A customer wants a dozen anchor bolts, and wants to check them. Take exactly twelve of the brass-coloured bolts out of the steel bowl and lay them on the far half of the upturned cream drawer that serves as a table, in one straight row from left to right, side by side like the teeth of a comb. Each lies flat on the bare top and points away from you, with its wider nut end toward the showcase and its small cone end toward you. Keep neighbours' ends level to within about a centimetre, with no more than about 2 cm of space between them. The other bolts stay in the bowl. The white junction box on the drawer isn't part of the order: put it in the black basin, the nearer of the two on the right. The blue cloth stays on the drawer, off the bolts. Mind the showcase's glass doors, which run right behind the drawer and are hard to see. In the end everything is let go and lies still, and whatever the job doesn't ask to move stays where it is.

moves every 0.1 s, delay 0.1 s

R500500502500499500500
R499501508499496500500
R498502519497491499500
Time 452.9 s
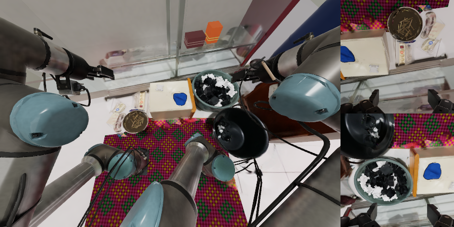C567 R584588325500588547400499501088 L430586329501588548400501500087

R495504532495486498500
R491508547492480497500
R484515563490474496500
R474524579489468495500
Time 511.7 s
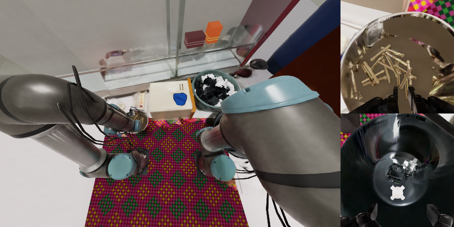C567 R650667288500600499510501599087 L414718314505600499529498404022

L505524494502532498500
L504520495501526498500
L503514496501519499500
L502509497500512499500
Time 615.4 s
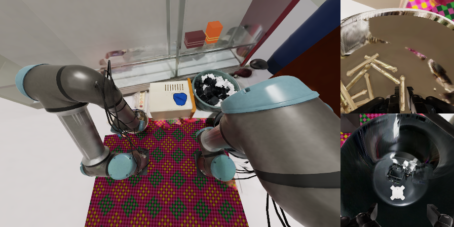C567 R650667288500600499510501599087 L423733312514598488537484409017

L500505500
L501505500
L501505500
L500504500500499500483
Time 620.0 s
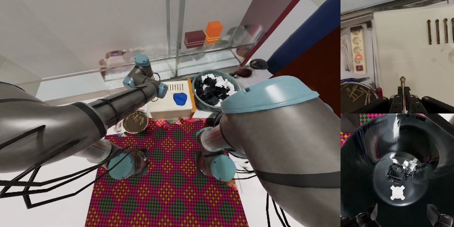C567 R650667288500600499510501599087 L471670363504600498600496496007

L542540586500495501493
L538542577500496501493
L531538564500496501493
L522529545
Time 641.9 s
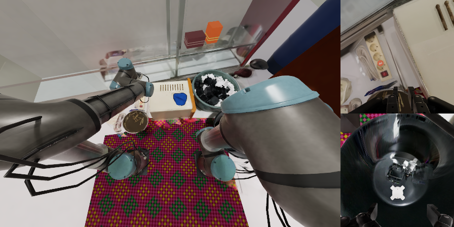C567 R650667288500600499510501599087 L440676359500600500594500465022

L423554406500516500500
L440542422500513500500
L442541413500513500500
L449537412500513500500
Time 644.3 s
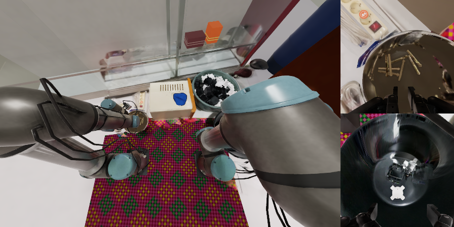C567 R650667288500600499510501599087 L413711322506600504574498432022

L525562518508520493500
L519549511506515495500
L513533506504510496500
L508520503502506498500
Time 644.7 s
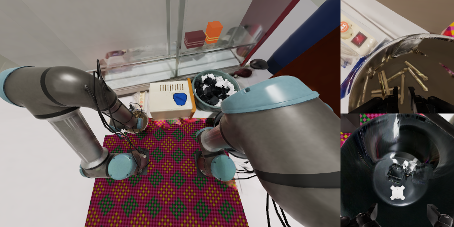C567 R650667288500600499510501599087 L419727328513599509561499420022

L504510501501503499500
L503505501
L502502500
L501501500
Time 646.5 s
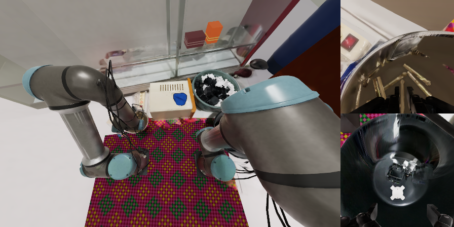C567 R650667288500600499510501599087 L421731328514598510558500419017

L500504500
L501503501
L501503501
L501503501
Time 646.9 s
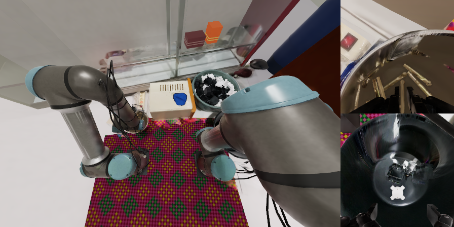C567 R650667288500600499510501599087 L421732328514598510558500419017

L500504501
L500504500
L500504500
L500504500
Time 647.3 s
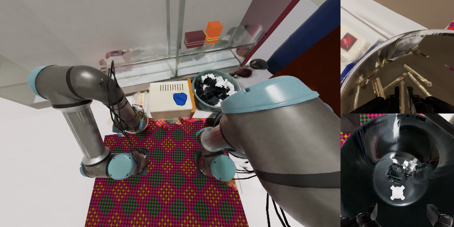C567 R650667288500600499510501599087 L421733328514598510558500419017

L500504500
L500504501
L500503501
L500503501
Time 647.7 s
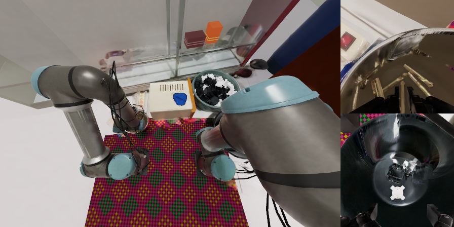C567 R650667288500600499510501599087 L421734328514598510558500419017

L501503500
L501504500
L501504500
L500503500
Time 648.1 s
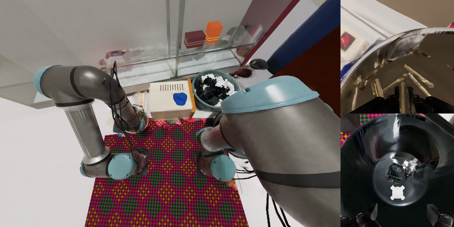C567 R650667288500600499510501599087 L421735328514598510558500419017

L500502500
hold
hold
hold
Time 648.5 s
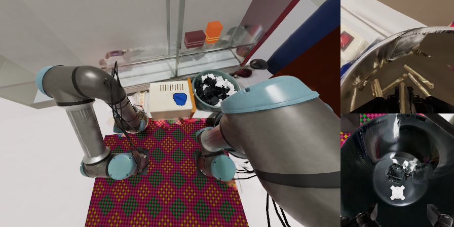C567 R650667288500600499510501599087 L421735328514598510558500419017

L500500500500500501483
L500500500500500501483
L500500500500500501483
hold
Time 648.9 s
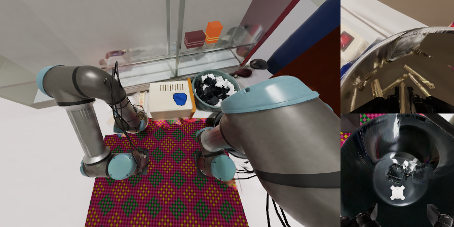C567 R650667288500600499510501599087 L421735329514599510558500419013

L500500500500500500490
L500500500500500500493
L499495500500500500493
L498490499500500500493
L497476498
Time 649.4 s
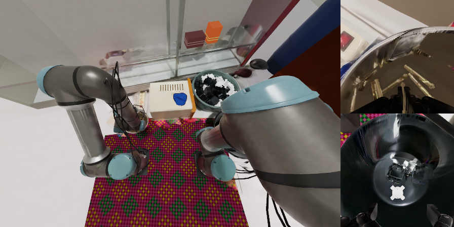C567 R650667288500600499510501599087 L421735329513599510558500419007

L496464498
L498447499499492500493
L501433500499484499493
L513427503498476499493
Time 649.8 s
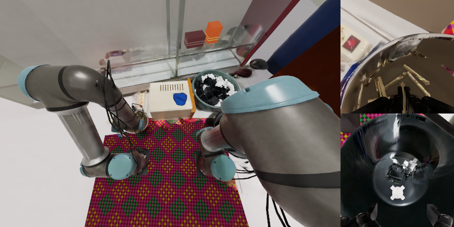C567 R650667288500600499510501599087 L421727328513599510560500420007

L525424506498471500493
L536426509498468500493
L545428512498466500493
L550430513498466500493
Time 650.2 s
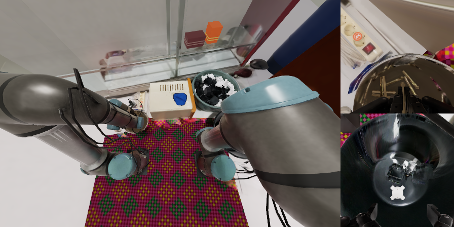C567 R650667288500600499510501599087 L425710330511599511576499435007

L553431514498465500493
L555431515498465500493
L555431515498465500493
L556431515498466500493
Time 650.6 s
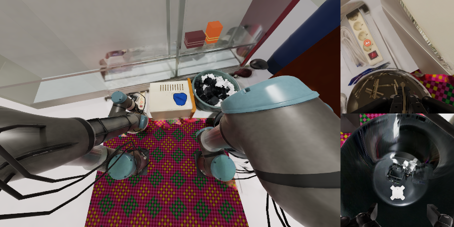C567 R650667288500600499510501599087 L438693333508599512591498459007

L556431515498466500493
L550438514498469500493
L544445512499471500493
L533458509499479500493
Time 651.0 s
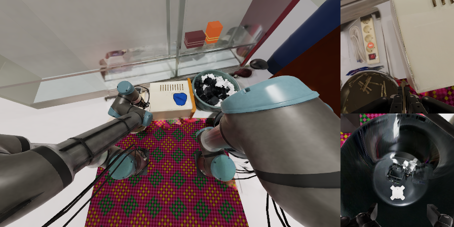C567 R650667288500600499510501599087 L451678337504599511599497486007

L525468507500486500493
L516480504500492500493
L509488503500496500493
L505493501
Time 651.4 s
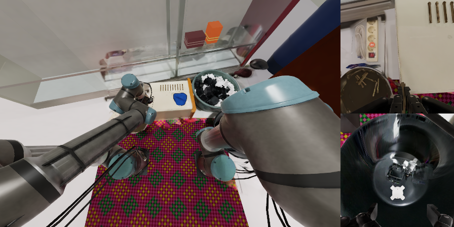C567 R650667288500600499510501599087 L458669339502599512600497501007

L502496501
L501497501
L501498501
hold
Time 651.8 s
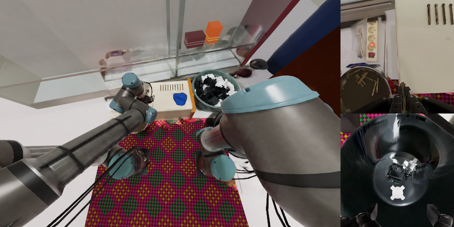C567 R650667288500600499510501599087 L458668339502599511600497502007

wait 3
L502500506
L509500523
L517502549
L526506578
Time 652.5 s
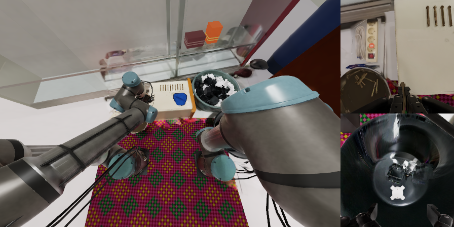C567 R650667288500600499510501599087 L459668341502599512600497502007

L533515604
L536526621
L528525598
L526535600
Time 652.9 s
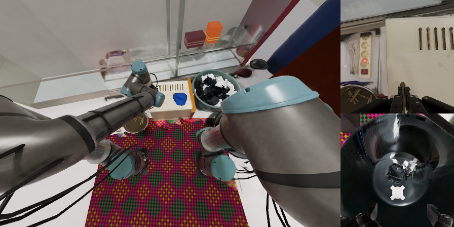C567 R650667288500600499510501599087 L467670363502599512600497502007

L523542595
L519545590
L515541573
L509530550
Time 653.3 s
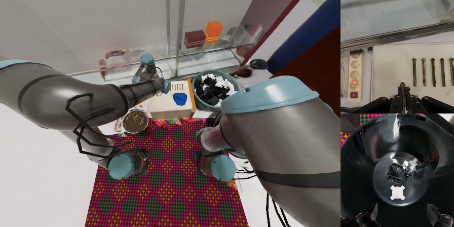C567 R650667288500600499510501599087 L473680388502599512600497502007

L505520530
L502511516
L501506508
L500504503
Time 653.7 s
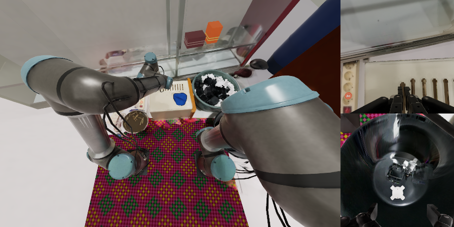C567 R650667288500600499510501599087 L475684395502599512600497502007

L500503501
L499502500
hold
hold
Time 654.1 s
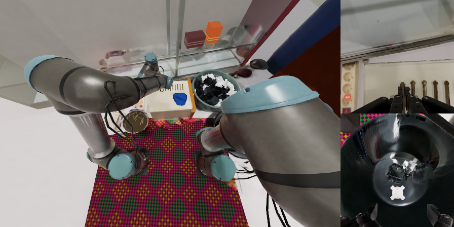C567 R650667288500600499510501599087 L475685396502599512600497502006

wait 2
L500502500
L500504501
L500505501
L500506501
L500506500
L500505500
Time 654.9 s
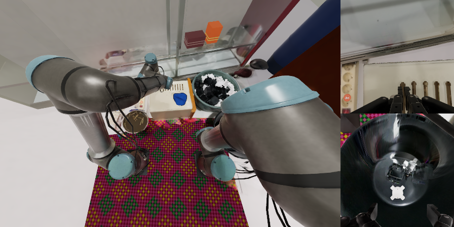C567 R650667288500600499510501599087 L475686396502599512600497502006

L500504500
L500504500
L500502500500500500514
hold
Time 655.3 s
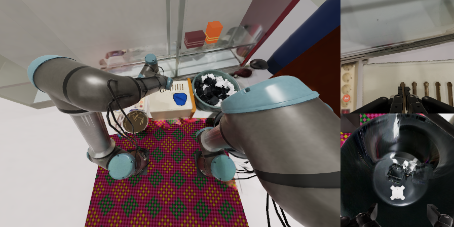C567 R650667288500600499510501599087 L474687396502599512600497502006

hold
hold
L500497499
L500494499500500500489
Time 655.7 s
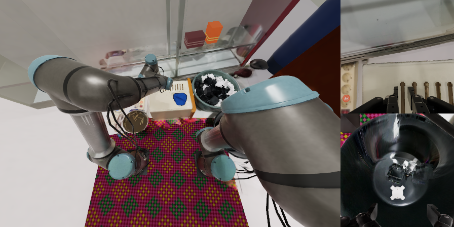C567 R650667288500600499510501599087 L474687396502599512600497502020

L500483497497508501504
L499472495495516502500
L494456489492523503500
L488444484491528503507
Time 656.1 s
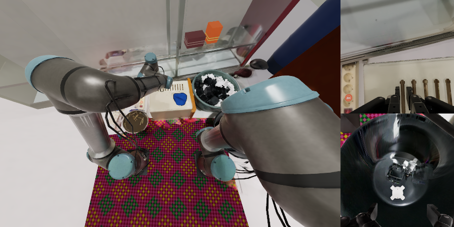C567 R650667288500600499510501599087 L474684395502600509600498496016

L482437476491526503505
L477433470492523502500
L476439469495516502500
L477445470497510501500
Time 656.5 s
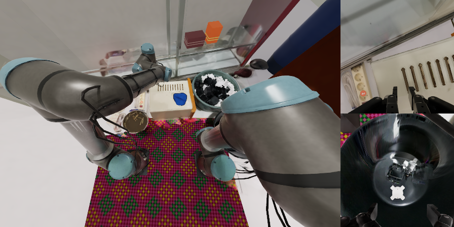C567 R650667288500600499510501599087 L471671390501600502597500475023

L481457476499505500500
L485468481
L491479488
L495487493
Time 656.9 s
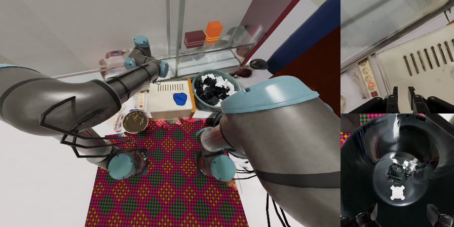C567 R650667288500600499510501599087 L466660384500600500595500469022

L497492496
L499496498
L499497499
hold
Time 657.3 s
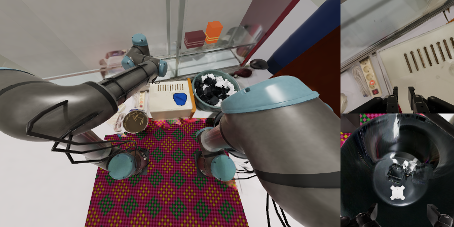C567 R650667288500600499510501599087 L465657383501600500595499469022

hold
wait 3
L497503499500501500500
L487510494500503500500
L472520487500507500500
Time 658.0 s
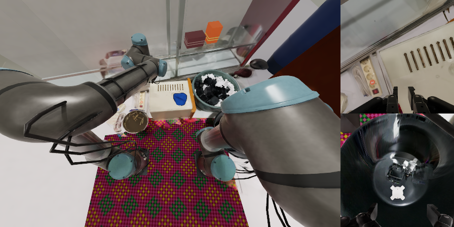C567 R650667288500600499510501599087 L464657383501600500595499469022

L454532477500511500500
L436543465500516500500
L422552451500520500500
L411559437500524500500
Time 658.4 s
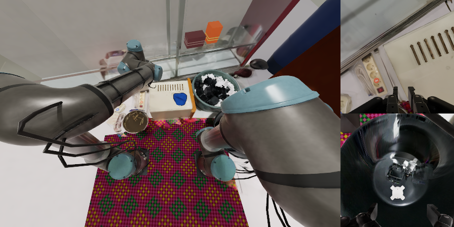C567 R650667288500600499510501599087 L455664378500600500592499461022

L430547447500519500500
L427549436500521500500
L426551425500522500500
L422554411500524500500
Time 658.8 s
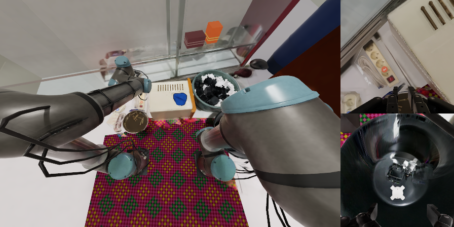C567 R650667288500600499510501599087 L436677364500600500584499446022

L439543426500520500500
L442541419500520500500
L448538415500520500500
L451537410500521500500
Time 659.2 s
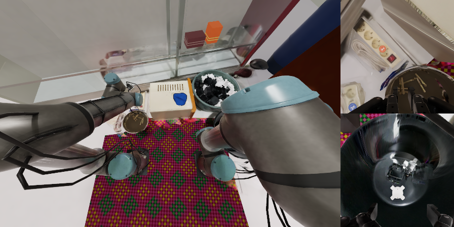C567 R650667288500600499510501599087 L419688345500600499573499431022

L456534412500520500500
L465528422500517500500
L475521440500513500500
L485513460500509500500
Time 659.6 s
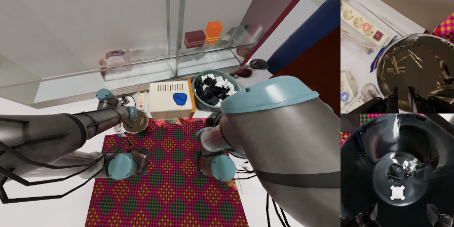C567 R650667288500600499510501599087 L407697323500600499559499420022

L492507476500505500500
L496504488
L498502494
L499501497
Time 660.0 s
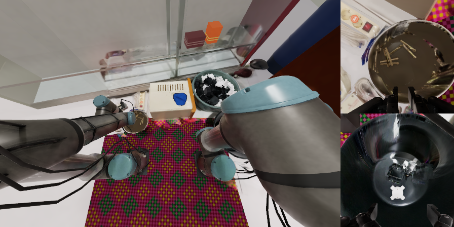C567 R650667288500600499510501599087 L405698317500600499556499417022

hold
hold
hold
hold
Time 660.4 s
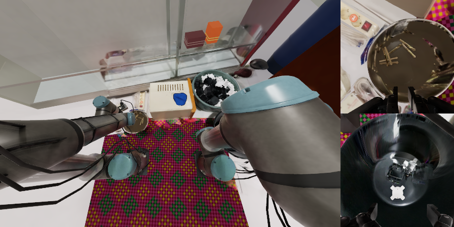C567 R650667288500600499510501599087 L405699317500600499556499417022

hold
L501502503500502500500
L504507508500508500500
L508516516500517500500
L514526525500527499500
L520537531500536499500
L525547536500544498500
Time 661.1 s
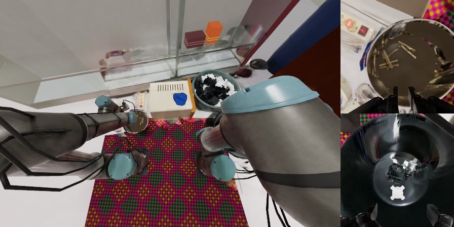C567 R650667288500600499510501599087 L407702320500600499545499411022

L529555537500549498500
L531561535500552497500
L531562531500551497500
L529560526501548497500
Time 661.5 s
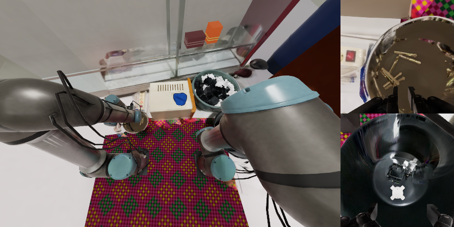C567 R650667288500600499510501599087 L414716330502600499503499400022

L525553520501541498500
L520541513501531499500
L513527508500520499500
L508516504500512500500
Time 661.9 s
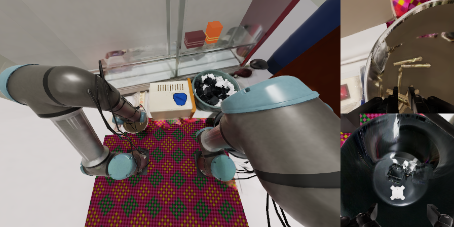C567 R650667288500600499510501599087 L419727334503600499474500404022

L504509502500506500500
L502505501
L501502501
hold
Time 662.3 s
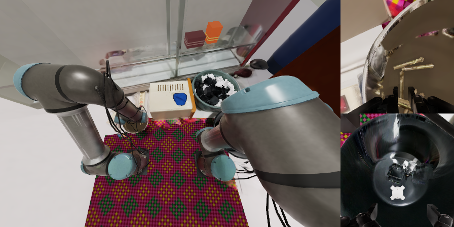C567 R650667288500600499510501599087 L420729334503600499467500406022

hold
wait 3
L500504500500500500495
L500507499500500500495
L501509499500500500495
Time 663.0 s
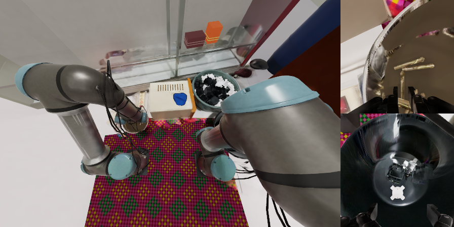C567 R650667288500600499510501599087 L421730335503600499466500406022

L501510500
L501509500
L500509500
L500507500
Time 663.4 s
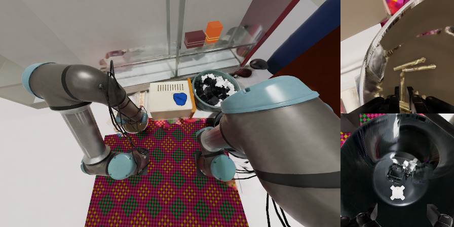C567 R650667288500600499510501599087 L421732335503600498466500406017

L500507500
L500506500
L500505500
L500505500
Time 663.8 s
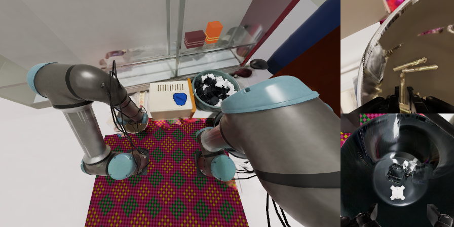C567 R650667288500600499510501599087 L421734335503600498466500406017

L500505500
L500505500
L500504500
L500503500500500500483
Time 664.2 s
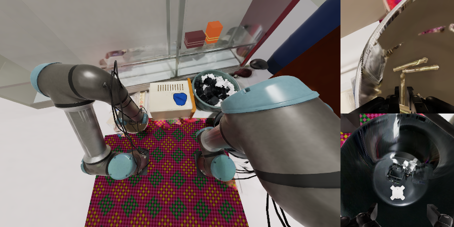C567 R650667288500600499510501599087 L421735335503600498466500406017

L500502500500500500483
L500501500500500500483
hold
L500500500500500500490
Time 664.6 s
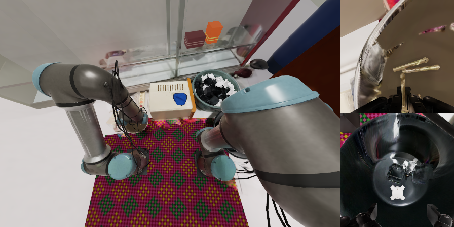C567 R650667288500600499510501599087 L421736335503600498466500406008

L500500500500500500493
L500495500500500500493
L500490500500500500493
L500476500
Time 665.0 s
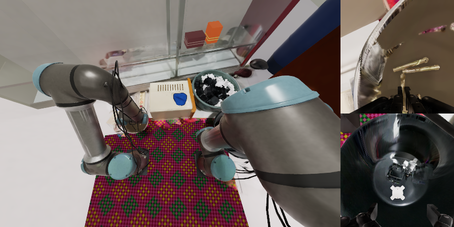C567 R650667288500600499510501599087 L421736335503600498466500406007

L499463500
L500447500500491500493
L500434500499483501493
L502425501499475501493
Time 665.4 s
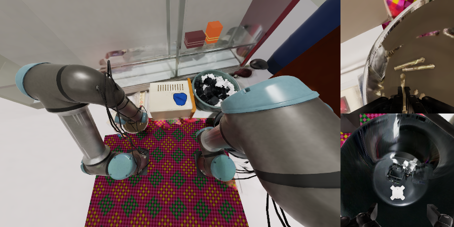C567 R650667288500600499510501599087 L421726335503600499469500405007

L504420501499470501493
L507418502499468501493
L509417503499467501493
L510416505499466501493
